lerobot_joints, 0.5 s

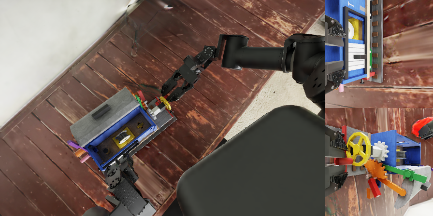R joints -12 -47 41 -68 -21 -24 53, 357 -183 98, 15 85 -50, 99 -17 1, 14. L joints -51 62 -95 -134 -78 -10 -69, 309 142 175, 45 -7 -89, 16 99 0, 27. Camera 180 48 953, 18 -20 -96, -75 -66 0
{"right_j1.pos": -11.7, "right_j2.pos": -47.0, "right_j3.pos": 41.0, "right_j4.pos": -68.3, "right_j5.pos": -21.4, "right_j6.pos": -24.4, "right_j7.pos": 52.6, "right_grip.pos": 17, "left_j1.pos": -51.0, "left_j2.pos": 61.5, "left_j3.pos": -94.5, "left_j4.pos": -133.8, "left_j5.pos": -77.6, "left_j6.pos": -9.9, "left_j7.pos": -69.2, "left_grip.pos": 33}

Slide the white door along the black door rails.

{"right_j1.pos": -8.1, "right_j2.pos": -49.0, "right_j3.pos": 41.5, "right_j4.pos": -71.9, "right_j5.pos": -21.0, "right_j6.pos": -24.3, "right_j7.pos": 50.7, "right_grip.pos": 0, "left_j1.pos": -45.2, "left_j2.pos": 62.3, "left_j3.pos": -96.4, "left_j4.pos": -131.5, "left_j5.pos": -87.4, "left_j6.pos": -6.1, "left_j7.pos": -65.5, "left_grip.pos": 33}
